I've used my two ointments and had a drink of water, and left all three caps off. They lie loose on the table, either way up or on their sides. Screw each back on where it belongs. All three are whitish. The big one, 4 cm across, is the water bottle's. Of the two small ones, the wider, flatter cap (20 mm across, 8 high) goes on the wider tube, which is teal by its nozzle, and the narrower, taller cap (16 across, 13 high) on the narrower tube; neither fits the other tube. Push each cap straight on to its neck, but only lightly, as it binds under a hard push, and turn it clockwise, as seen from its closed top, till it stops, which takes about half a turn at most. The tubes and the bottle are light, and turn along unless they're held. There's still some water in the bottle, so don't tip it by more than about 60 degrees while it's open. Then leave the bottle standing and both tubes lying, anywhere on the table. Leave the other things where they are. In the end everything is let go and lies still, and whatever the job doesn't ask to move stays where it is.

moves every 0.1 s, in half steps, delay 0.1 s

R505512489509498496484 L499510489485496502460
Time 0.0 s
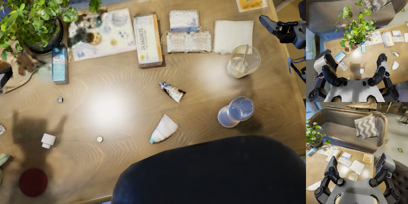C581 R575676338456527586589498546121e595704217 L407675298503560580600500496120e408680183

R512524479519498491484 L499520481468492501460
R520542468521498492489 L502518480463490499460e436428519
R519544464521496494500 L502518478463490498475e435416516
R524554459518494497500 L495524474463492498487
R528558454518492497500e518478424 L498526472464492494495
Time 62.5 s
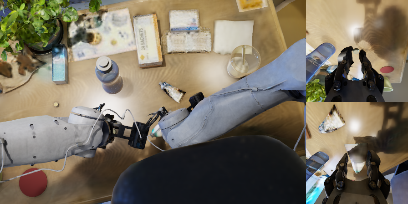C581 R514755273490598517549520415056e581649287 L474744266515599507481510402017e408627242

R511486514496512520490 L542470512501482490490
R510484515494512527490 L550464515500476485490
R512488516496512520490 L544470513501480488490e495512496
R514490515494512519490 L542470512499480489490e497516497
R510486515492512527490e577506471 L552466513498474485490
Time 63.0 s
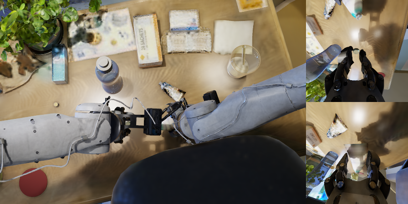C581 R517752276473595515535524410056e597647285 L485735270523597511501512401017e408628242

R516490517494512519490e567506472 L542470514500482487490
R513490512492512519490 L541472510497482489490
R510486515490512526490 L549466517498476487490
R514490517492512521490 L544470515500482487490
R516494515492512519490 L544472513498482487490
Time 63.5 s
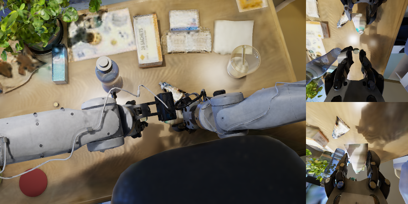C581 R519749279455588512520523405056e613648278 L497727275532593516522509403017e410631243

R512492516489510524490 L550470513496476484490
R516496517491510518490 L544472515497482489490e507524504
R516496517492510514490 L538486511497486489490e509530505
R511494512491508516490 L538496513497484489490
R512494516494508515490 L535500510496486491490
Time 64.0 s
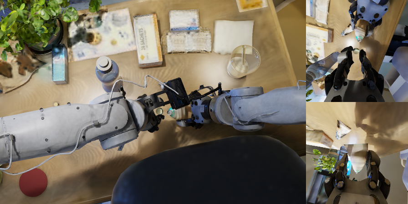C581 R522747282441580509509517402056e622648271 L507721278539590520538503408017e411635244

R509496513495506511490 L529500508498490493490
R505496510496504507490 L519500506497492495490
R502498507 L512506503497494495490
R500498506 L510512503499494496490
R499498504e504506495 L506514502499494498490
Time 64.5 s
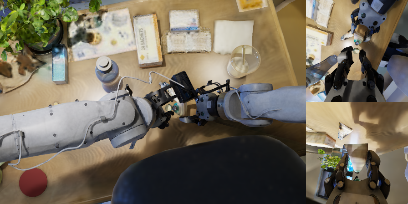C581 R523746284435576508504514401056e626648268 L513721281543588521546499411017e414638246

R499498504e504506495 L506514500497496497490
L504514501497496497490
L506514502499496498490
L504510499499496498490
L501506498
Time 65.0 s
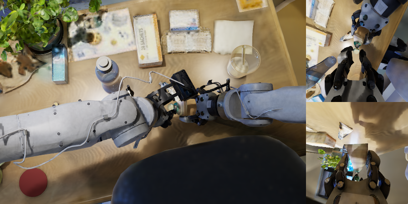C581 R523746284435576508504514401056e626648268 L515724281544587522549497413017e415641246

L498504499
hold
hold
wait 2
L502510501498502499506
L506518502494502500500
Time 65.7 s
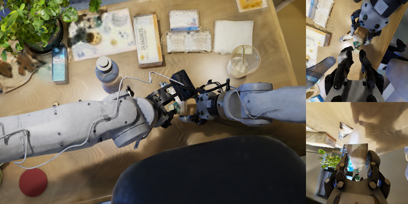C581 R523746284435576508504514401056e626648268 L515724281545587522549496413017e415641246

L504514501
L504512501496502501500
L504512501
L504514501496502501500
L502510501
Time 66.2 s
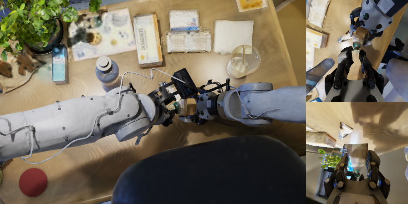C581 R523746284435576508504514401056e626648267 L516728282545588518548493413017e417643247

L502508501
L504510499
L504510499
L504510501
L504508501
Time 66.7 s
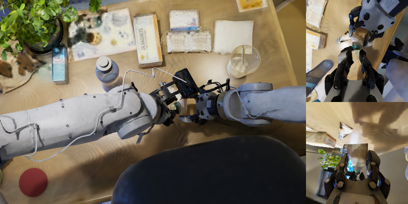C581 R523746284435576508504514401056e626648268 L517730282545588516548492412017e418644248

L502504499
R496498499 L501502498
R496498499
R496498499
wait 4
L501502498512524503500
L501502498524548509500
L498500499528556510500
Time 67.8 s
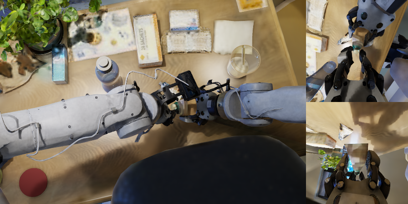C581 R524747284436576508504514401055e626648268 L517730283545588517537499407017e419643249

L499500498526556510500
L499500498526554512500
L501500498528554512500e507488506
L501500498528556510500e505492504
L501500498526554510500
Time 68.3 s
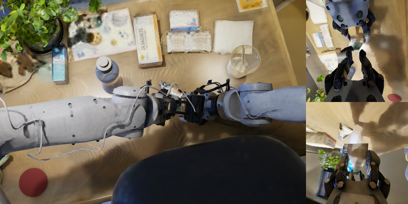C581 R523746284436576508504514401055e626648268 L517730282545588517485526404017e421636251

L501500498526554510500
L501500496526556512500
L501500496526556512500
L501500496526556510500e509486505
L499502496526554510500e507486504
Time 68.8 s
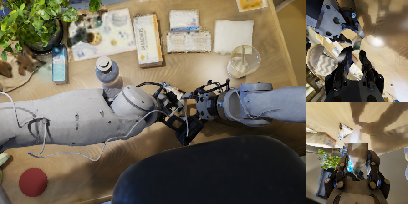C581 R523746284435576508504514401055e626648268 L517730282544588517439543434017e424631253

L501502496524554511500
L502500494526556512500
L499500496526556512500
L499500496515532506500
L499500496501508502500e498500499
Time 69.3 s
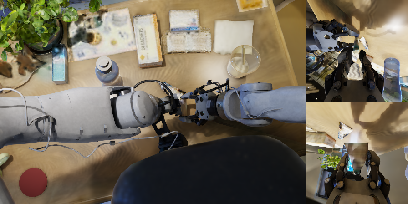C581 R523746284435576508504514401055e626648268 L517730282544588516414547481017e428625255

L499500496e494508498
R504502501 L501500496
R504502501 L501500496
R504502501 L501500496
R504502501 L501500496
L501500496
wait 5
L501502498512524503509
L501500498524546509500
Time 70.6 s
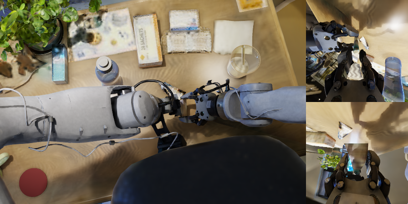C581 R523746284435576508505514401055e626648268 L517730281544588516412546486018e429624255

L499500498528554510500
L498500499528554510500
L498500499528554512500
L498500499528554512500
L500500500526556510500
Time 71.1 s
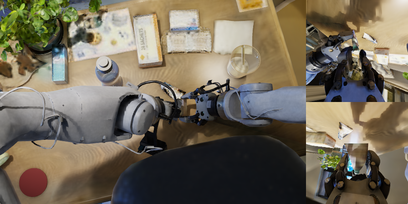C581 R523746284435576508504514401055e626648268 L517731281544588517415535539018e435617257

L500500500526556510500
L499500502528554512500
L500498500528554510500
L500498500528556510500e529478500
L500498500528556510500e534476497
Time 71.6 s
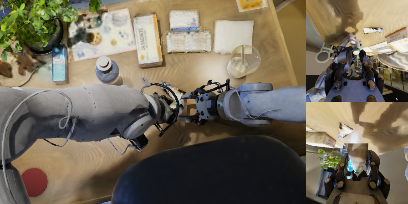C581 R523746284435576508504514401055e626648268 L516731281543589517444512582018e445609257

L502498499526554510500
L502496499526556510500
L504496499527556508500e576464491
L506496500527556508500e587462486
L504496499517536507500
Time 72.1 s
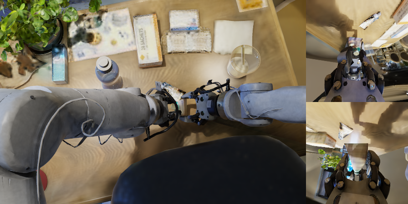C581 R523746284435576508504514401055e626648267 L516731281543588518489486598018e456603256

L505496497504512501500
L505496497
L505496497
L505496497
L505496497
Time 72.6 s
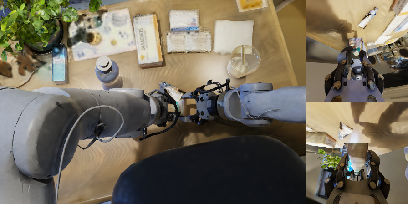C581 R523746284435576508504514401055e626648267 L515731281543589518499481598018e462601255

L507498498
L507498498
L505498497
L504498499
hold
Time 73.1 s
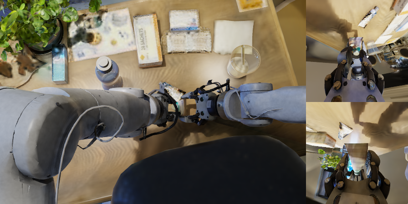C581 R523746284435576508504514401055e626648267 L516731281544588517500481598018e462600255

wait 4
L491480495500500500523
L479462492500500500523
L465464498496486493515e495460480
R500500494 L455474512491470487500e487474486
R524506488502498486490 L440496514489466486500
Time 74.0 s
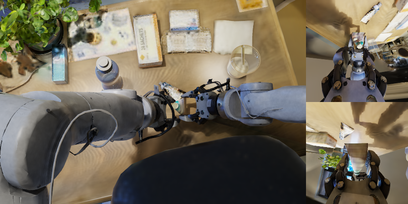C581 R523746285435576509504515401055e626648267 L514725278548586516494486599040e460596253

R549512483505496470490 L441504516490464485500
R559512482506496464490 L438512513489462486500e467512505
R558510481506496466490 L440512514491462487500e478510504
R559512482506496466490 L436516513493464490500
R559512482504496464490 L436516511492462491500
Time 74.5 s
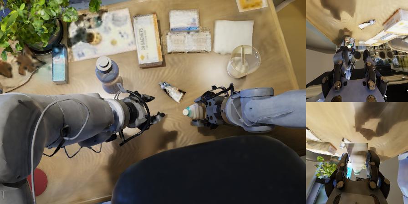C581 R537749281458590511511517402055e627645267 L502725280555581523463499593040e451597253

R558512481504494464490 L436516511492460491500
R554512478504494466490e495506503 L438516511494460492500
R558512479502494465490e494510505 L436518511493460496500e459516496
R557512477499494466490 L437516509492460498500e462512495
R554514478500494465490 L437516509494460498500
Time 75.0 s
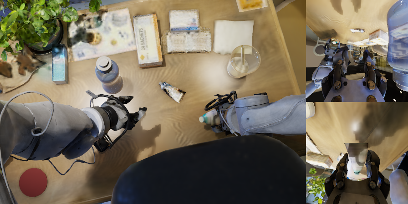C581 R553753278489598514520516403055e626646269 L490728282552578535434510575040e439601253

R557516477500494465490 L435516508494460500500
R557520477500494465490 L436518506491460502500
R556524479498494464490 L438516507491460504500
R532518484498496479490 L457512504493476502500
R522522490499496483490 L463508504495480503500
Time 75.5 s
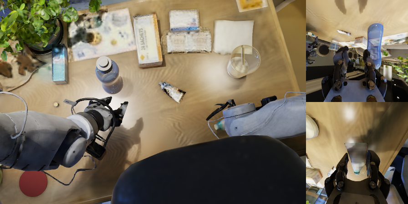C581 R567756274518597515528509405055e618648274 L477731283539580545414515548040e431604251

R524530490498496479490 L457510506494476505500
R522530490496498478490 L460510503493476504500
R513520491498498487490 L470508502494484505500
R506514495500498494490 L472508502496488505500
R504514495e477498514 L472508504495486503500
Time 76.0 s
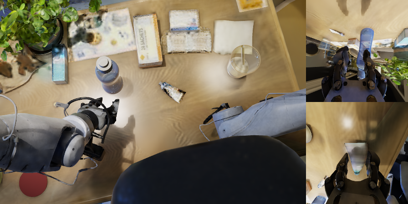C581 R571761273531594514531504405055e611652278 L471733284531583547407516533040e428604250

R503512497e477494516 L472508502495486503500
R504508501 L476506505497490503500
R502508501 L476506503496490505500
R501508498499500498490 L474506503496488505500
R501510496e480498511 L476504503497490503500
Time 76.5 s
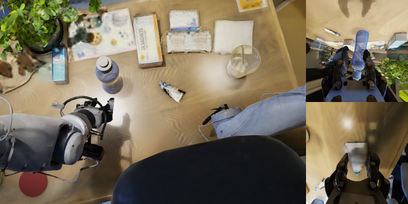C581 R572764273532594514531504405055e608651280 L467734284526584547404516524040e426604249

R501508496e480494511 L479504502497492503500
L483504501499496504500
L487502502
L489502503
L487502502
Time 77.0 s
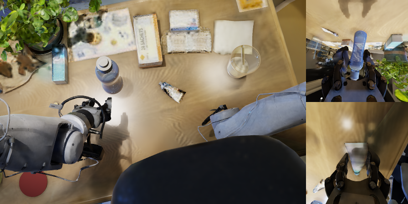C581 R572765272533593514532503405055e605651281 L466734284524585547404516521040e426604249

L487502502
L489502501
L493502502
L496500501
hold
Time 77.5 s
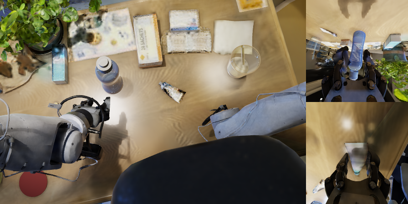C581 R572765272533593514532503405055e605651281 L465735285523585547403515520040e426604249

hold
hold
hold
R496486499500500500521 L479506500490488497500
R492472498500500500521 L458512502483478495500
R490464497500500500515 L449510510480476496500
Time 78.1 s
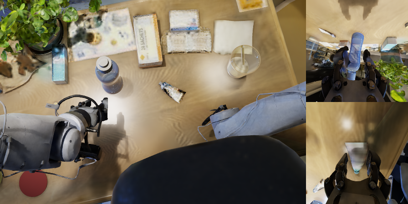C581 R572763272533593514532503405065e605650281 L462736284521588543402517514040e424604248

R490464499 L449510512480476496500
R470462510503512505500e489472509 L452508513484478497500
R450460521504524509500e484470512 L454508509486478498500
R451468525504518509500 L467504507490484499500
R450480529504520509500 L469504507490484499500
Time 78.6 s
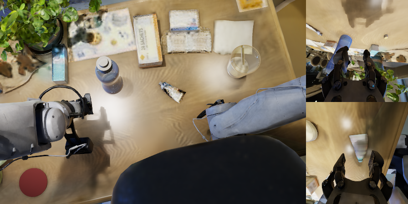C581 R565754273532594511521504402074e603645283 L450738285516593532402520491040e420604245

R442486533502526509500 L464508508488482499500
R444490534502522509500e474496511 L466508509490484499500
R444490534502522509500e474500509 L465508506489484501500
R441490537502524509500 L462508503487480500500
R444490534502522507500 L467508507489482501500
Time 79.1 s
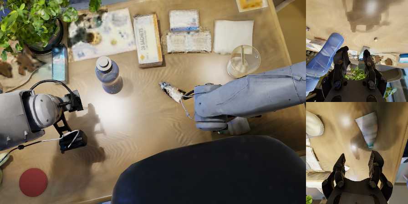C581 R552751281526596506500506400074e599644285 L442740286512596524405518474040e418605244

R447492530500524506500 L467510507491484502500
R440492533500526508500 L463510506489482501500
R447492532500522506500e484530499 L467508505489482501500
R445492530498522506500e482538497 L467512505489482503500
R439494530498528508500 L465516504489482503500
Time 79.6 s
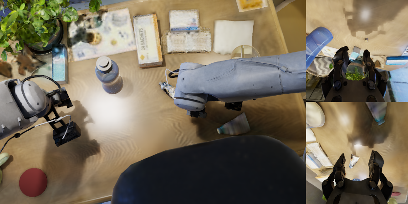C581 R538749289521598501479506402074e593648286 L433742286508599515411514456040e417607244

R444494527498524506500 L471514506491484502500e491520502
R448496529499522504500 L475516507491484504500
R448498527498524506500e473538494 L477520506491482504500
R453498524498520506500e478542491 L482520505493486502500
R468502511497516503500 L488514505496490501500
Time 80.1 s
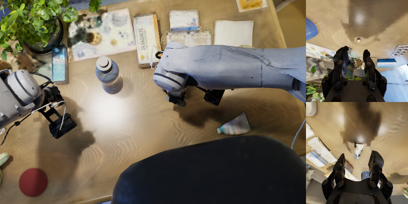C581 R524747297516599497458504409074e586655286 L425746287503600506419506442040e417612246

R479512508498514501500 L495516503495492503500
R486520504498512501500 L499518504495492503500
R491522504498510501500e495534488 L501518502496492501500
R491518502498510501500e500536487 L501514502496494501500
R492516498497508503500 L504510501498496501500
